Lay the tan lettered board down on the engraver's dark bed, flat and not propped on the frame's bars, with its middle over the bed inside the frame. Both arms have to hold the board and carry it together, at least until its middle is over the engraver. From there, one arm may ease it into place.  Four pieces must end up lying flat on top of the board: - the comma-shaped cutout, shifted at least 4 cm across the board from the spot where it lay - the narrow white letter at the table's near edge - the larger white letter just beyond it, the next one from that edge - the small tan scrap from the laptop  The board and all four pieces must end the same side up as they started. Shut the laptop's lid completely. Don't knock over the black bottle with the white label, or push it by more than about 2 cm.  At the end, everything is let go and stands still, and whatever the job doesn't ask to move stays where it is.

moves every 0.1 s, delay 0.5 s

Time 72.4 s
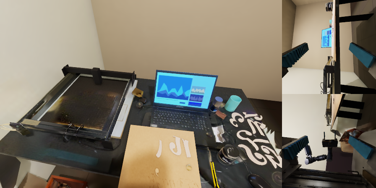C541 R546665253411495544500599512092e649616247 L483666277562486578503599515092e419618182 E500541

L506501504e503502504
hold
hold
hold
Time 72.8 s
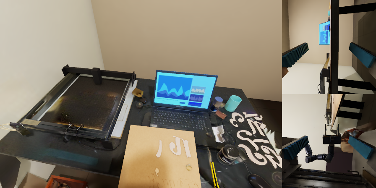C541 R546665253411495544500599512092e649616247 L496669288551488585502599513092e426623192 E500541

hold
R505507530500505499500e499499504
R517513587500514499500e500495514
R521508597501516501500e500494515
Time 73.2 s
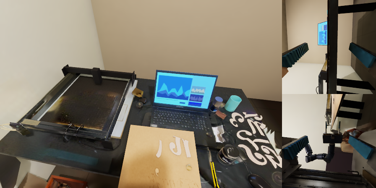C541 R546665253411495544500599512092e649616247 L499669290550489586502599512092e427624194 E500541

R511500548502508501500e500497507
R502499509
hold
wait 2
R500500499500500500460 L500500500500500500460
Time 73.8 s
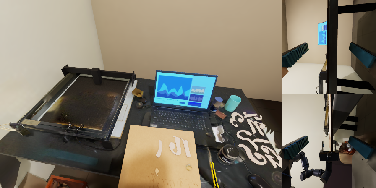C541 R552669282419494558502599512092e649615251 L499669290550489586502599512092e427624194 E500541

R500500499500500500460 L500500500500500500460
R500500500500500500460 L500500500500500500460
R500500500500500500460 L500500500500500500460
R500500500500500500460 L500500500500500500460
R500500500500500500476 L500500500500500500476
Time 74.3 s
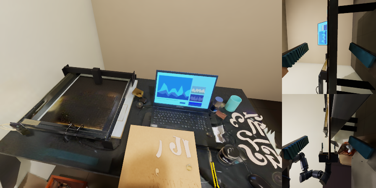C541 R553669283419494559502599512083e649615251 L499669290550489586502599512083e427624194 E500541

hold
hold
hold
hold
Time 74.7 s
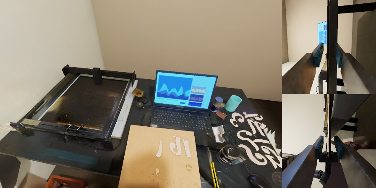C541 R553669283419494559502599512013e649615251 L499669290550489586502599512013e427624194 E500541

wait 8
R500492500 L500492500
R499483500 L500483500
R492477506 L492476506
R484472512 L484472511
R475472518 L476474516e476499484
R469474523 L469475522e470504490
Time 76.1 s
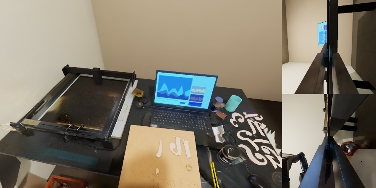C541 R553668283420495559503599512003e650613252 L500668290550489586502599512002e427623193 E500541

R467474525 L466473524
R466473525 L468475523500501501498
R466473524499501500498 L468475524
R467474523 L468475525
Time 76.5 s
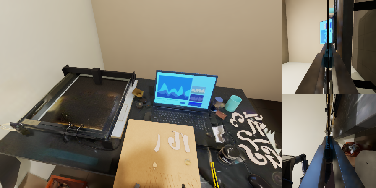C541 R546656287420495559503599512003e653610254 L493657295550489586502599512002e423620186 E500541

R467474525 L468475524
R466474525 L467474524501501501498
R466474524 L468474525
R466474524500501501498 L467473526
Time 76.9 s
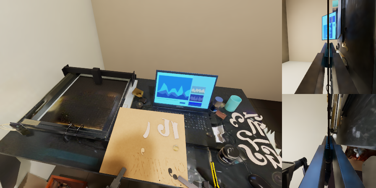C541 R533646297420495559503599511003e651609259 L480646305550489586502599511002e413622184 E500541

R466473524 L467474525500501501498
R466473524 L467472526
R466473524 L468473526
R466473524 L467472526
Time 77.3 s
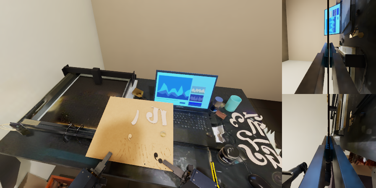C541 R517633309420496560503599511003e644611267 L464634318551489586502599511002e400626188 E500541

R466473524 L467473525501501501498
R466472524500501500498 L468473525
R465472524 L468472526
R465473524 L467473526
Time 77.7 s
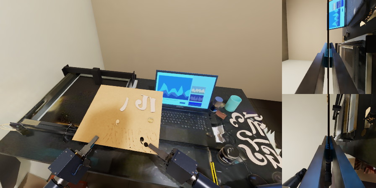C541 R504623318421495561502599511003e635612274 L451623328551489585502599511002e388629195 E500541

R466473524 L466473526501501501498
R466472524 L467471526e456482533
R468473521499501501498 L470474523
R471476520e470491509 L472477522
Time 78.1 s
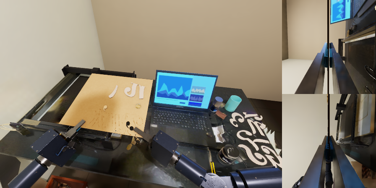C541 R490611329421495561503599511003e621610284 L437612339552489585502599511002e373630208 E500541

R476481517e476496504 L477480518
R480485514 L481483514
R489492507 L491491508
R497498501 L498498502
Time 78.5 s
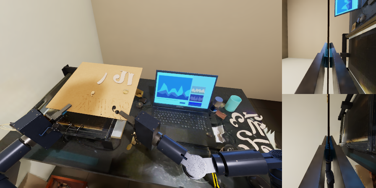C541 R474598341421495562503599511003e606603294 L420598352553489584502599512002e355624222 E500541

hold
hold
R500499500500500500540
R501499499500500500540
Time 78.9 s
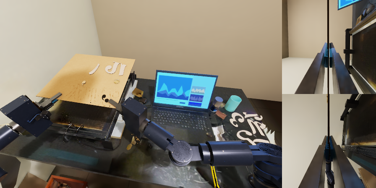C541 R466592347422495562502599511003e597600296 L412592358553489584502599512002e346618229 E500541

R502499499500500500540
R502499499500500500540e501511493
R503498498500500500538e502513491
R505496496499500501518
R511491492
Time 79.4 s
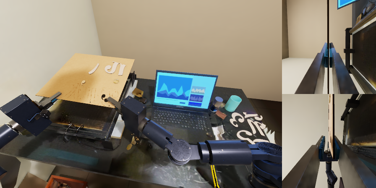C541 R466591347422495562502599511028e597600296 L412593358553490584501599512002e345617229 E500541

R516487489
R517486488
R517486489e514503497
R510493494e507506495
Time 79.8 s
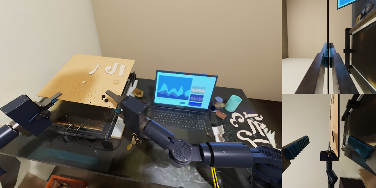C541 R467589345421494561502599512092e599602295 L412593358553490584501599512002e345617229 E500541

R502499499
hold
hold
hold
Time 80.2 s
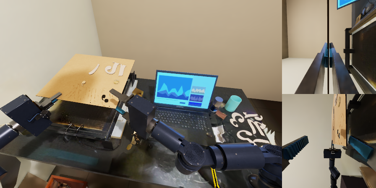C541 R474583340421494561502599513092e603602295 L412593358553490584501599512002e345617229 E500541

L500504501499501500498e497497502
L501515504497502500498e493494504
L500528507494503501498e490491506
L497538509492503501498e486487508
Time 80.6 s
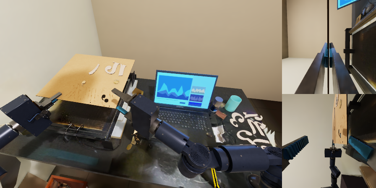C541 R474583340421494562502599512092e604603294 L413593358553490584501599512002e345617230 E500541

L491547510491503501498e485484510
L483553512489501501497e482480512
L475553513489499501498e483480512
L467551512489497500498e484479512
L459547512491495502498e486479511
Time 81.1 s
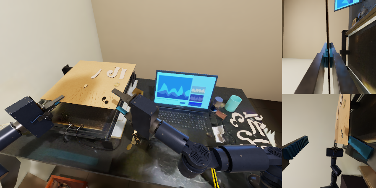C541 R474583340421495562502599511092e604603294 L412603360556496583502600504003e341613232 E500541

L457540511492493502498e488481510
L459532509494493502498e490484508
L466523506495494501498e493487506
L479512503498497502498e496492504
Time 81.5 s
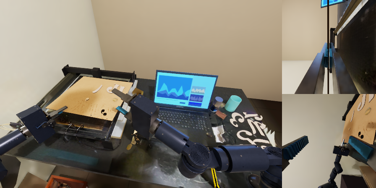C541 R474583340421495562502599511092e604603295 L404624365556509582500599489002e336607236 E500541

L492504502e499497501
hold
hold
hold
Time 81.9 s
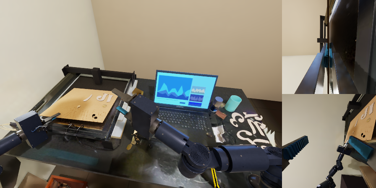C541 R474583340421495562502599511092e604603295 L384642369546521586498597477002e331599240 E500541

hold
L500494502497499499540
L501488504494499499540
L500487505494500501540
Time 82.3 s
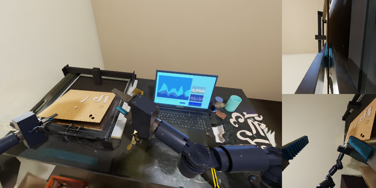C541 R474583340421495562502599511092e604603295 L382643370545522586497597477002e330597241 E500541

L500486506494500501540
L500486507494500501537
L500486507495500501517
L500493506493500501500
L500502506490500501500
L500504509491500501500
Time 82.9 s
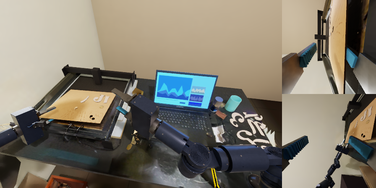C541 R474583340421495562502599511092e604603295 L382638372545528585498595470065e329595242 E500541

L501505512492501501500
L501503510494501501500
L500503509494500501500
L500505512493500501500
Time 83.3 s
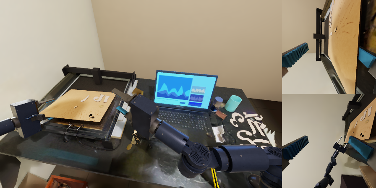C541 R474583340421495562502599511092e604603295 L383633375545539581498591458092e327589247 E500541

L501504510494500501500
L501503509494500501500
L501507510493500501500
L501506508495500500500
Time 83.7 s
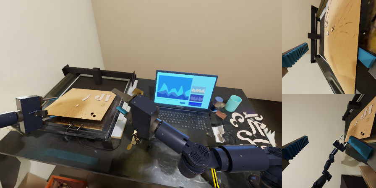C541 R474583340421495562502599511092e604603294 L383635379545547576497586449092e326583255 E500541

L501506508495500500500
L501508510493500501500
L501507508494500501500
L501508506493500500500
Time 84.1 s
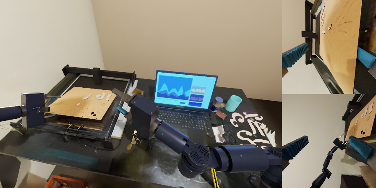C541 R474583340421495562502599511092e604603294 L383638383544555571495580441092e328581263 E500541

L500511506492500501500
L500508505494500501500
L501508502493501501500
L499512500490500501500
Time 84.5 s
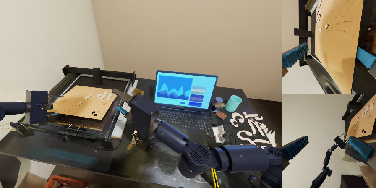C541 R474583340421494562502599511092e604603294 L383641387543562565495574433092e332582270 E500541

L500510499492500500500
L498510499492500500500
L497512498488500501500
L495510497487501501500
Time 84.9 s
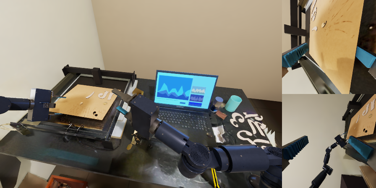C541 R474583340421494562502599511092e604603294 L383645389542569559494567426092e336582276 E500541

L494508496487501501500
L496504494491500501500
L499499494495500501500
L499488494
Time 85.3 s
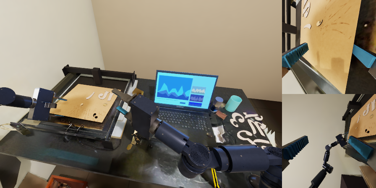C541 R474583340421494562502599511092e604603294 L382650388541577548494555417092e340582282 E500541

L499476496
L499464491502500500500
L498456484504500500500
L498455481505501500500
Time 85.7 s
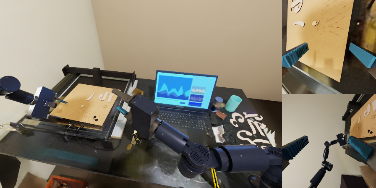C541 R474583340421494562502599511092e604603294 L381653386541585534493541409092e346578290 E500541

L498455481505501500500
L499475489
L499495497
hold
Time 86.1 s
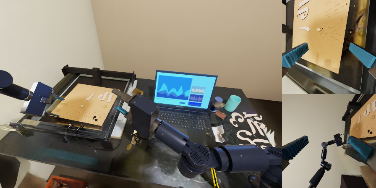C541 R474583340421494562502599511092e604603294 L381640383541584536493542410092e342574287 E500541

hold
hold
R504498509501502499500e501499501
R517491534502508499500e503496502
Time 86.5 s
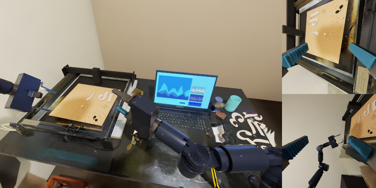C541 R474583340421494562502599511092e604602295 L380625378541581541493548412092e334567279 E500541

R536481564503516498500e504494504
R557474590503523497500e504491506
R579470604500527497500e505489507
R601472608497530496500e506487508
R619476603493532497500e506486508
R630488591488531499500e505486508
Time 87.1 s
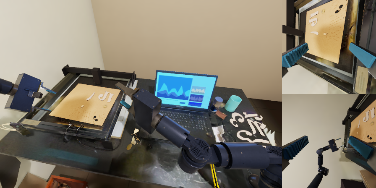C541 R480580350427494568504599514092e605601295 L380625378541581541493547412092e334567279 E500541

R631503573484527500500e506487507
R622518553481522503500e506488507
R605530534479516506500e505489506
R584539520478510506500e504490505
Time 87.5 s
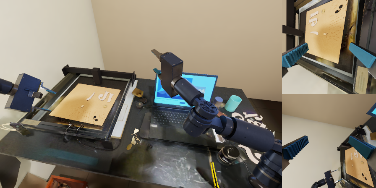C541 R519568395462499592516598508092e608597298 L380625378541581541493547412092e334567279 E500541

R561541509480506508500e503491505
R539535502484502508500e502493503
R523527499489500506500e502495503
R510516498494500504500e501498501
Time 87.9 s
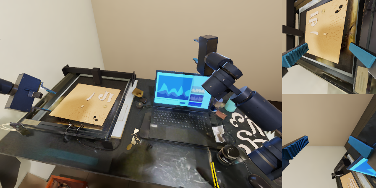C541 R573572424499524597513596477092e610591301 L380625378541581541493547412092e334567279 E500541

R503506499497500502500e500499501
hold
hold
hold
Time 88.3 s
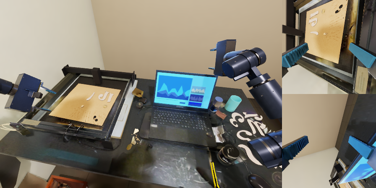C541 R597588428502549587502587451092e611587303 L380625378541581541493547412092e334567279 E500541

hold
hold
hold
R501506501500500500460
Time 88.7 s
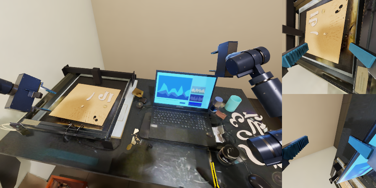C541 R599591427500553585499585447092e611587303 L380625378541581541493547412092e334567279 E500541

R500512501500500500460
R500508500500500500460
R500509500500500500460
R500512500500500500460
R500508500500500500476
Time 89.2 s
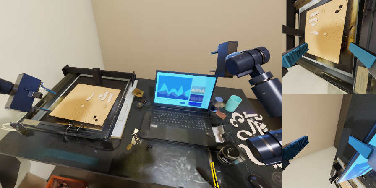C541 R599591428500553585499585447074e611587303 L380625378541581541493547412092e334567279 E500541

R500509500
R500513501
R500508500
R500508500
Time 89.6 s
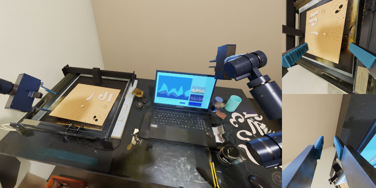C541 R599596428500553585499585447014e611589302 L380625378541581541493547412092e334567279 E500541

R500512501
R501509500
R500509500
R500512500
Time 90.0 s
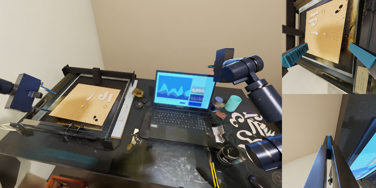C541 R599600428500553585499585447000e611592301 L380625378541581541493547412092e334567279 E500541

R500508500
R500508500
R500512500
R500509500
